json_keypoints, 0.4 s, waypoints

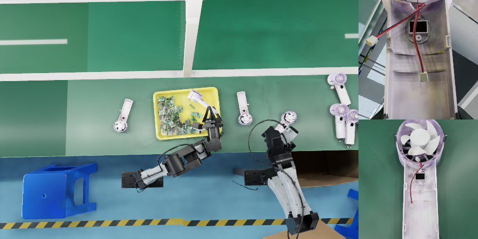R 206 -358 118, 53 -45 -72, -64 -77 0, 97. L 332 -34 119, 100 8 5, -9 55 83, 40. Camera 99 128 1475, 14 -1 -99, -2 -100 0
{"right": {"points": [142.6, -304.9, 204.8, 243.7, -313.5, 118.0, 168.3, -403.1, 118.2]}, "left": {"points": [212.3, -43.5, 113.0, 329.1, -17.1, 144.0, 334.4, -50.3, 94.0]}}

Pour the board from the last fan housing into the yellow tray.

{"right": {"points": [140.7, -305.3, 208.2, 242.6, -316.5, 122.4, 165.4, -405.4, 123.2]}, "left": {"points": [212.3, -45.1, 110.2, 328.6, -17.6, 135.8, 333.9, -43.8, 98.4]}}
